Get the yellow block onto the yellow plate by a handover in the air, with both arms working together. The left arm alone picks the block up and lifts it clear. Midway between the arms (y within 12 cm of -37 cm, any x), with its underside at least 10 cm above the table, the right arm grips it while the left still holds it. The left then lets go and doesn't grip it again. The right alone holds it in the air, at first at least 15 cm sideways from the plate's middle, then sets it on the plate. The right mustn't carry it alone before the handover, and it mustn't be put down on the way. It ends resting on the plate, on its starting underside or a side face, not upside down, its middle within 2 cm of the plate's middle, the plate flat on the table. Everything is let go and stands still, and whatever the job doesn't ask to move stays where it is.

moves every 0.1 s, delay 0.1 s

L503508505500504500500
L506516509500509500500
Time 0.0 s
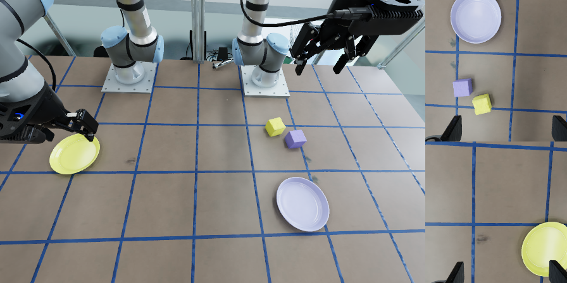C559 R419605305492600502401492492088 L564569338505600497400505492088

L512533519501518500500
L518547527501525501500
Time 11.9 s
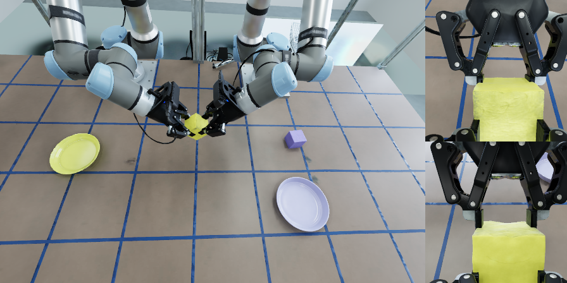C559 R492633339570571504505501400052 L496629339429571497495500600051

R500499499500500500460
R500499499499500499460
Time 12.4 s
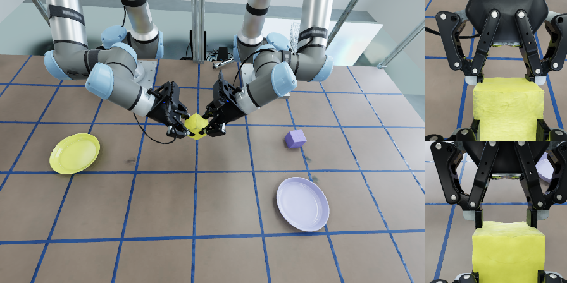C559 R492633338570571504505500400052 L496629339429570496495500600051

hold
hold
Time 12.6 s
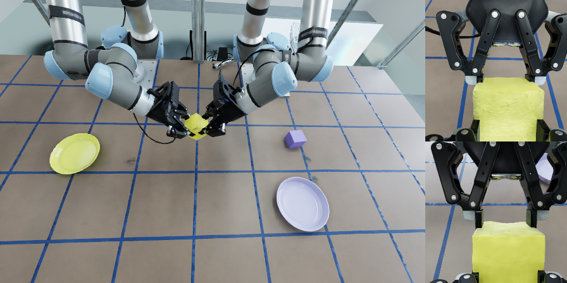C559 R492633338571571504505500400052 L496629339429570496495500600051

hold
hold
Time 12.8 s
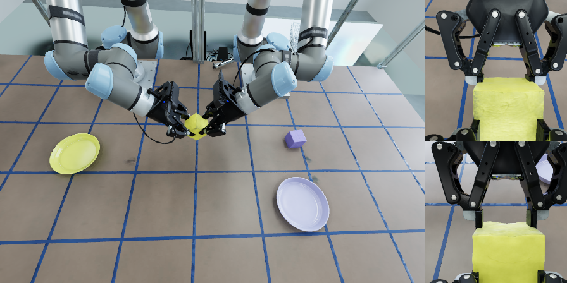C559 R492633338571570504505500400052 L496629339429570496495500600051

hold
L500500501500500500537
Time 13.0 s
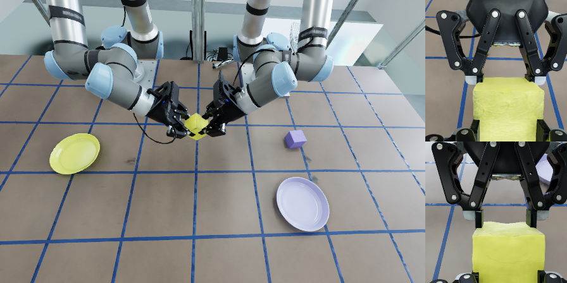C559 R492633338571570503505500400052 L496629339429570496495500600051

L500500501500500500537
L500500501500500500537
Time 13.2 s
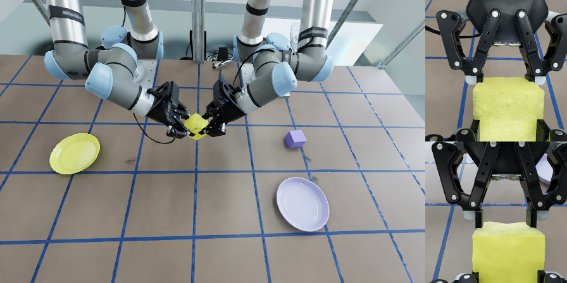C559 R492633338571570503505500400052 L496629339429570496495500600051

L501500501500500500537
L505496501500500500534
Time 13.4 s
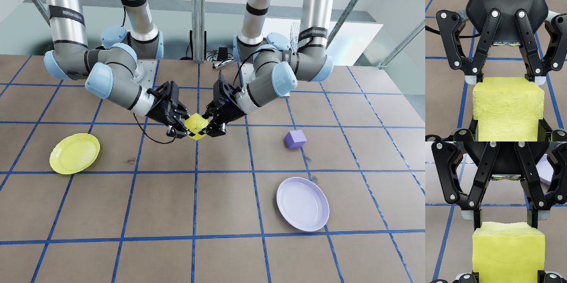C559 R492633338571570503505499400052 L496629339429570496495500600070

L509491500500500500517
R490501500 L518482500
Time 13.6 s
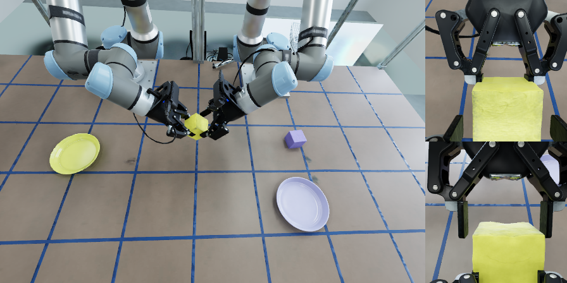C559 R492633338571570503505499400052 L496629339429571496495500600088

R480501500 L525475500
R459500499 L533466500
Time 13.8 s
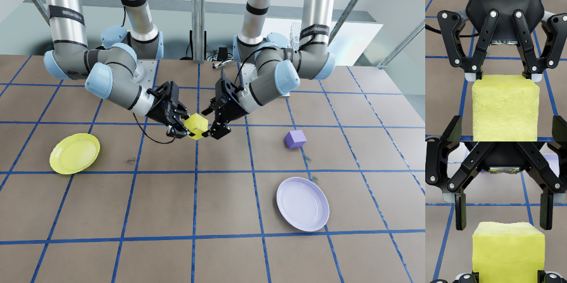C559 R490633338571571503505500400052 L499626339429571497495500600088

R442500499 L538460500
R424501498500500506490 L539460500
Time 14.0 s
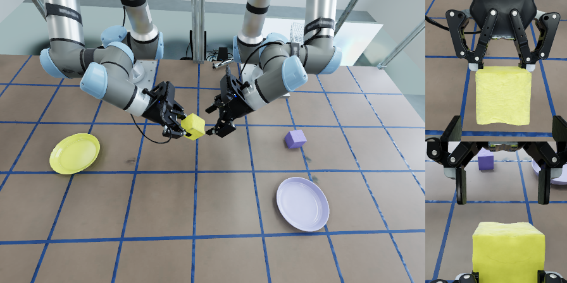C559 R486633338571571503505500400052 L503623340429571497495500600088

R412501498500500511490 L537461500
R404502497500500516490 L531468500
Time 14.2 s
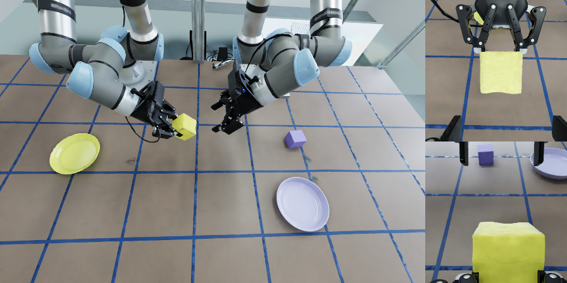C559 R476633337569572503505500400052 L507618340429571497495500600088

R399503497500500519490 L524474500
R397503496500500520490 L516482500
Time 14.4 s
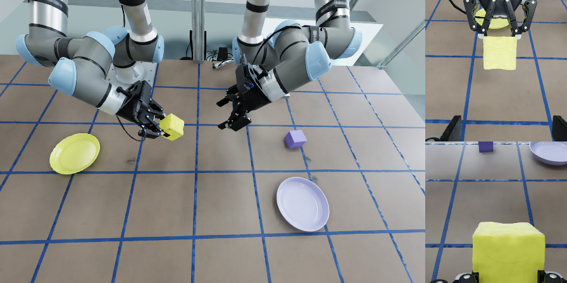C559 R464633336564577503505500400052 L511614340429571497495500600088

R396504496500500521490 L510489500
R395505495500500522490 L505493500
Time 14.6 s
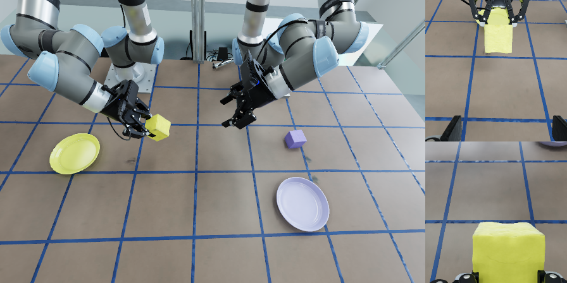C559 R452634335557582503505500400052 L513612340429571497495500600088

R395506495500500522490 L503496499
R395507494499500522490 L501498499
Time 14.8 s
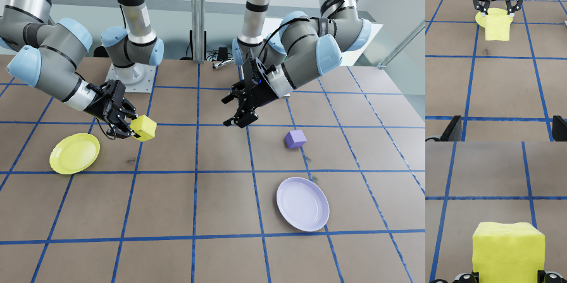C559 R439635334549587503505500400052 L513612340429571497495500600088

R395508494499500522490 L501498499
R395509494499500522490
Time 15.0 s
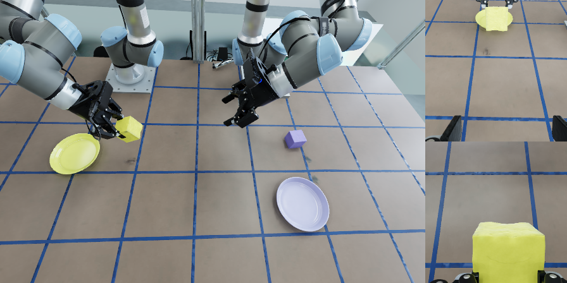C559 R427636333541591502505500400052 L513612340429571497495500600088

R395510494500500522490
R395513493500500522490
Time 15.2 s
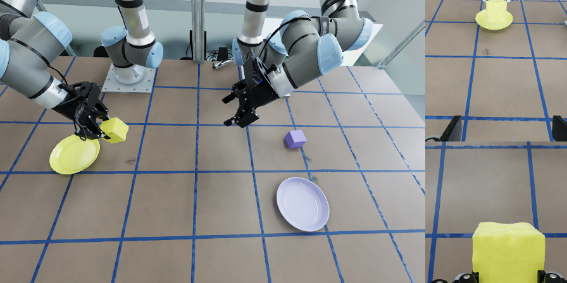C559 R414637332532595501505500400052 L514612340429570496495500600088

R395515493500500522490
R396519493500500522490
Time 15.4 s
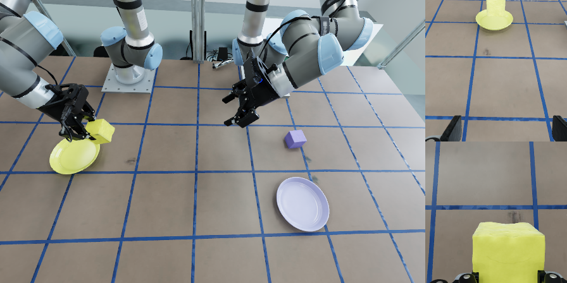C559 R402638331523597501505500400052 L514611340429570496495500600088

R397523493499500522490
R407527493499500519490
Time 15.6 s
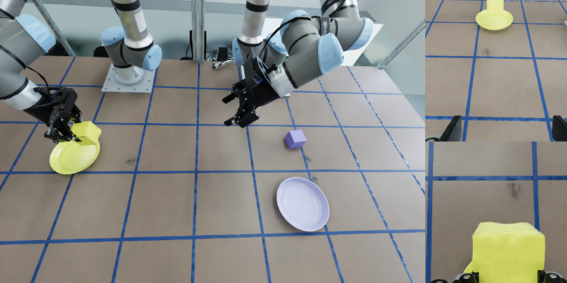C559 R389640330514599501505500400052 L514611340429570496495500600088

R417531494500500516490
R438533496500500511490
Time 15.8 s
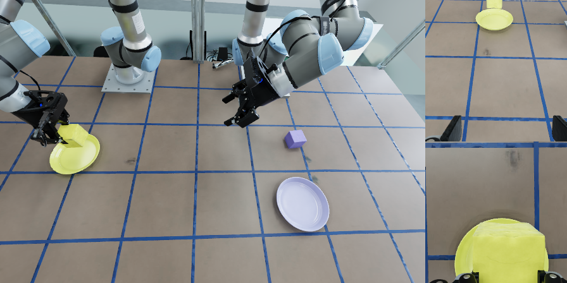C559 R376644328505600500504500400052 L514611340429570496495500600088

R456533498500500507490
R473525499500499504490
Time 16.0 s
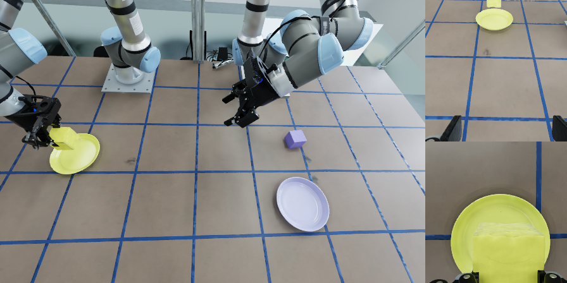C559 R371647328501600500504500400052 L514611340429570496495500600088

R485518500
R493511501
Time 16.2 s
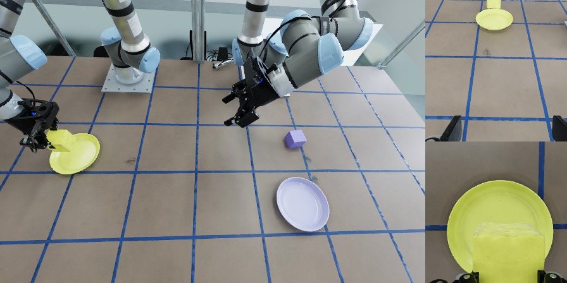C559 R368650327500600500505500400052 L514611340429570496495500600088

R497506501
R499504501
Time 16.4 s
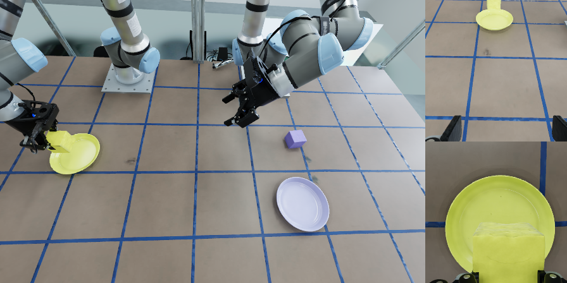C559 R367651327500600500505500400052 L514611340429570496495500600088

R500503501
R500502501
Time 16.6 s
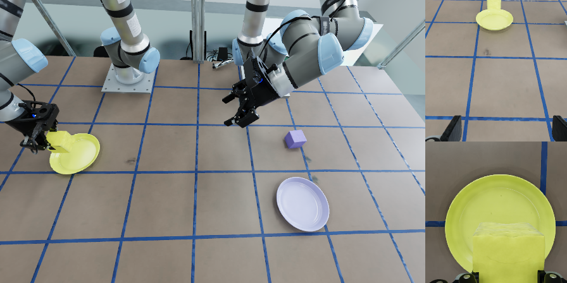C559 R367651327500600500505500400052 L514611340429570496495500600088

hold
hold
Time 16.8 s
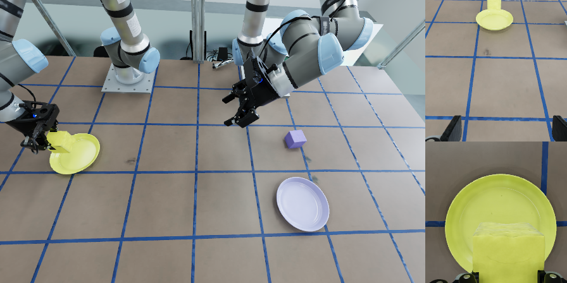C559 R367652328500600500505500400052 L514611340429570496495500600088

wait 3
R502508500
R504517501
R504529502
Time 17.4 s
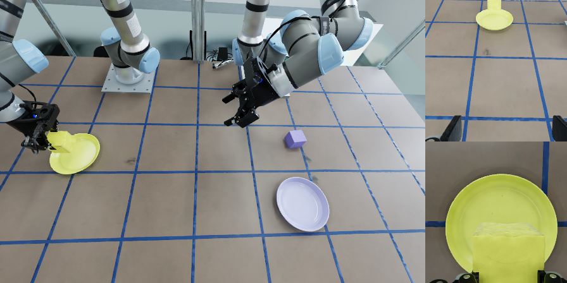C559 R367653328500600500505500400052 L514611340429570496495500600088

R505538502
R504541501
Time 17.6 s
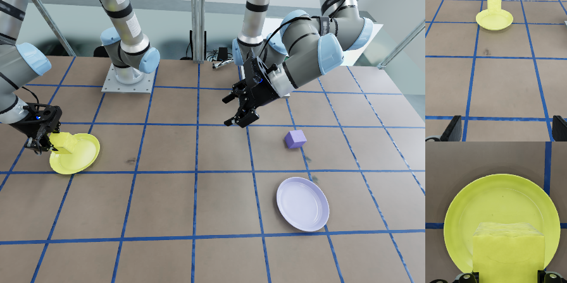C559 R368656328500600500505500400052 L514611340429570496495500600088

R503541501
R502535500
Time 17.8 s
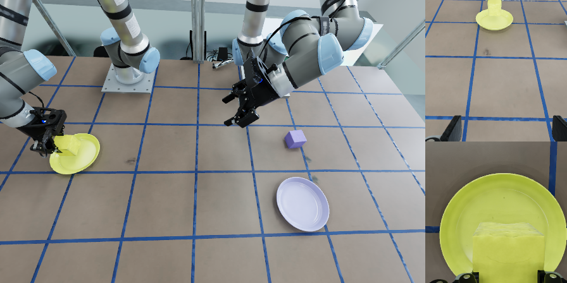C559 R368661328500600500505500400052 L514611340429570496495500600088

R501530500
R501522500
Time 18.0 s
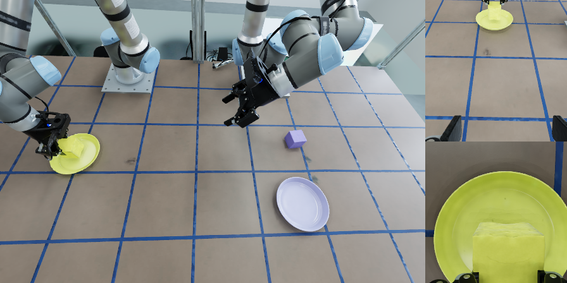C559 R368666328500600500505500400052 L514611340429570496495500600088

R501517500
R501511500
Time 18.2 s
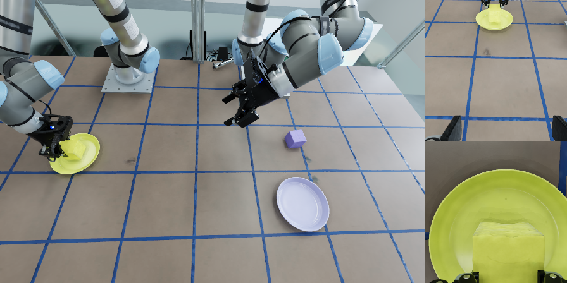C559 R368668328500600500505500400052 L514611340429570496495500600088

R501506500
R501503500
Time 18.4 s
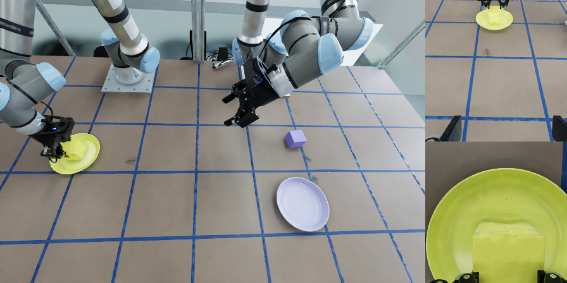C559 R368669328500600500505500400052 L514611340429570496495500600088

hold
hold
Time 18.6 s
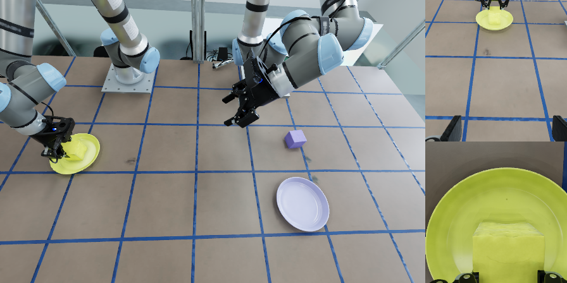C559 R368670328500600500505500400052 L514611340429570496495500600088

hold
R501500499500500500537
R501500499500500500537
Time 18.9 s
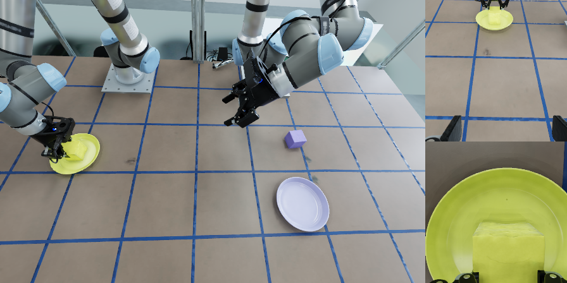C559 R368670328500600500505500400052 L514611340429570496495500600088

R500500500500500500537
R500499500500500500537
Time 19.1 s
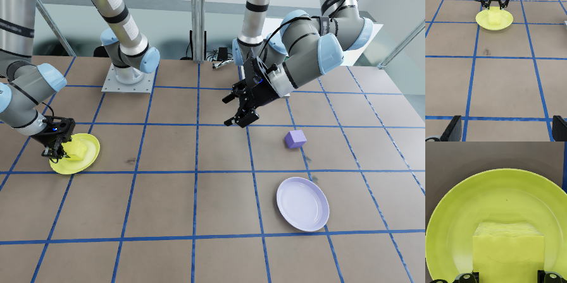C559 R368670328500600500505500400061 L514611340429570496495500600088

R499493500500500500527
R499487500500500500512
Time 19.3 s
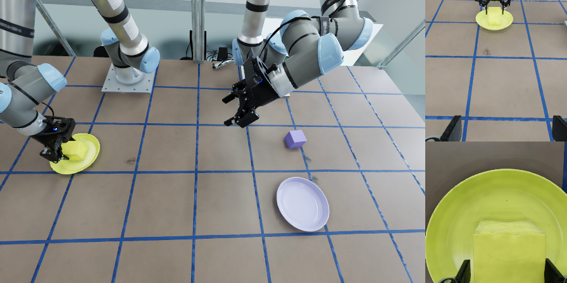C559 R368670328500600500505500400088 L514611340429570496495500600088

R499474500
R499462499
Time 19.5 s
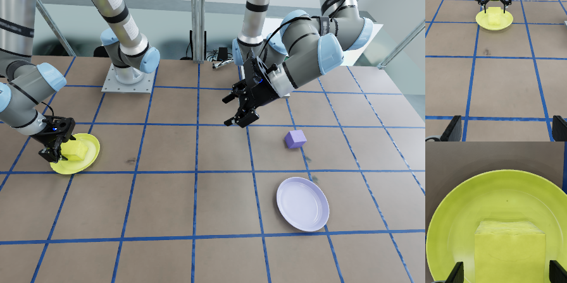C559 R369667328500600500505500400088 L514611340429570496495500600088

R499452499
R499444499
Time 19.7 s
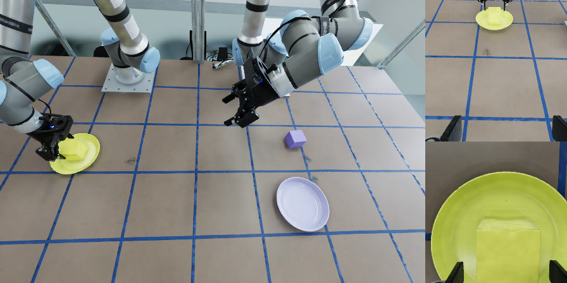C559 R369664328500600500505500400088 L514611340429570496495500600088

R499444500
R499446500
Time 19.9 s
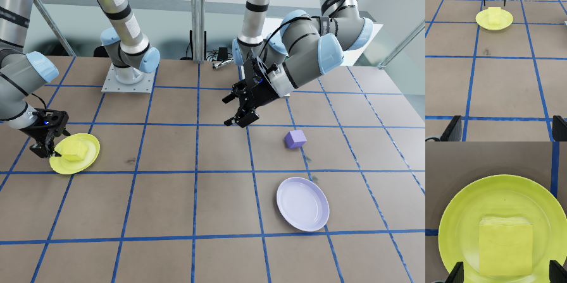C559 R369657328500600500505500400088 L514611340429570496495500600088

R499455500
R499463500
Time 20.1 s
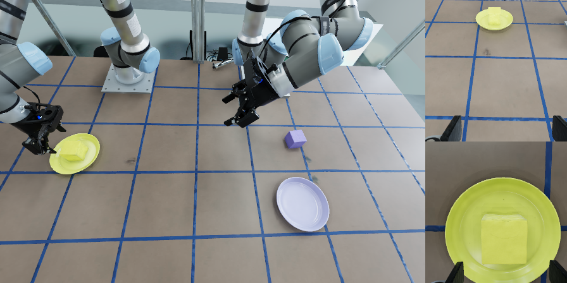C559 R369651328500600500505500400088 L514611340429570496495500600088

R499475500
R499484500
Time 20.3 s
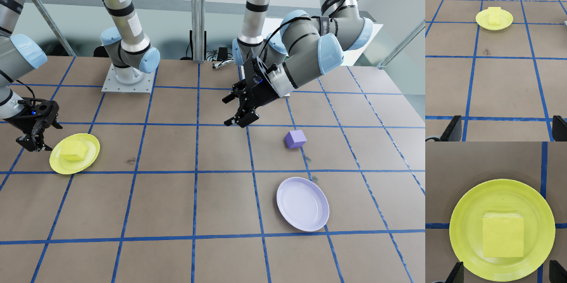C559 R369647328500600500505500400088 L514611340429570496495500600088

R499491500
R499495500
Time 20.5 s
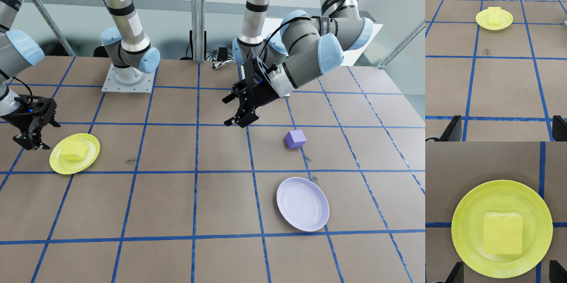C559 R369646328500600500505500400088 L514611340429570496495500600088

R499497500
R499498500
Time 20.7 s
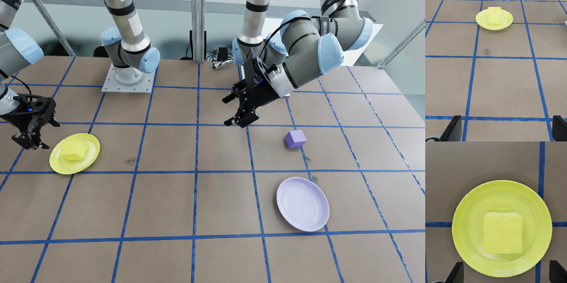C559 R369645328500600500505500400088 L514611340429570496495500600088

hold
hold
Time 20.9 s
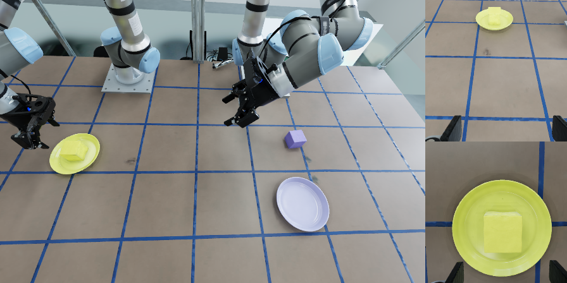C559 R368645328500600500505500400088 L514611340429570496495500600088

hold
hold
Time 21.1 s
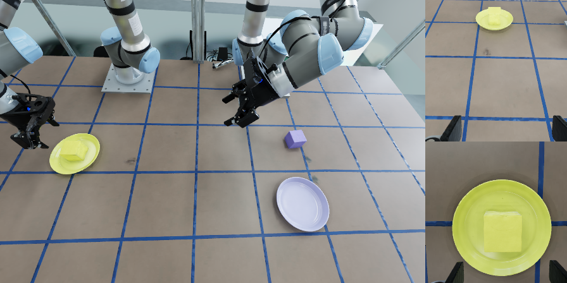C559 R368645328500600500505500400088 L514611340429570496495500600088

hold
hold
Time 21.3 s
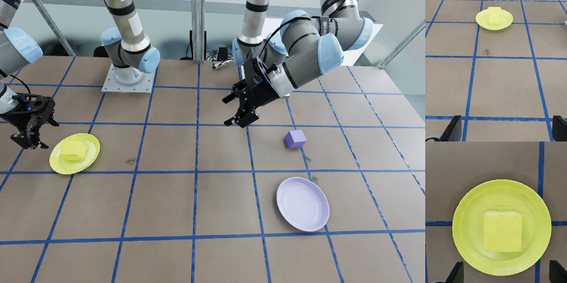C559 R368645328500600500505500400088 L514611340429570496495500600088

hold
hold
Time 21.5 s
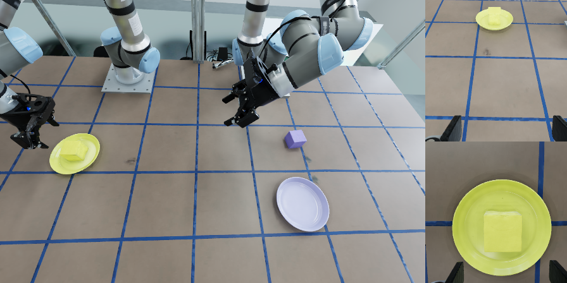C559 R368645328500600500505500400088 L514611340429570496495500600088

hold
hold
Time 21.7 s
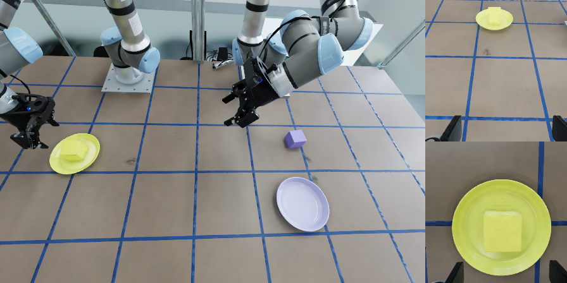C559 R368645328500600500505500400088 L514611340429570496495500600088

hold
hold
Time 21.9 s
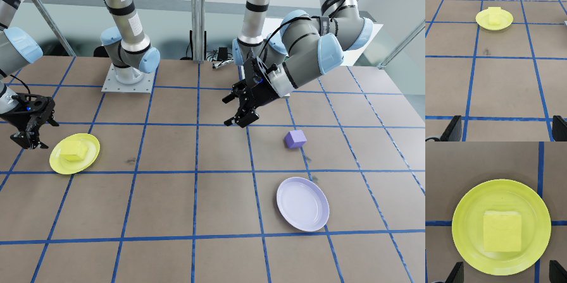C559 R368645328500600500505500400088 L514611340429570496495500600088

hold
hold
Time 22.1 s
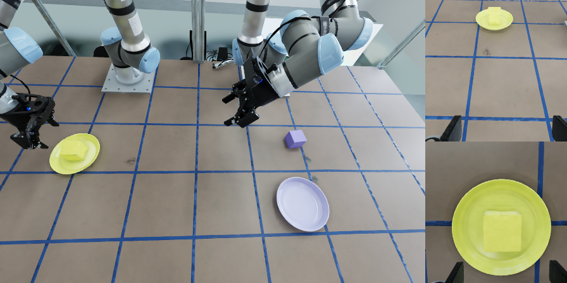C559 R368645328500600500505500400088 L514611340429570496495500600088

done
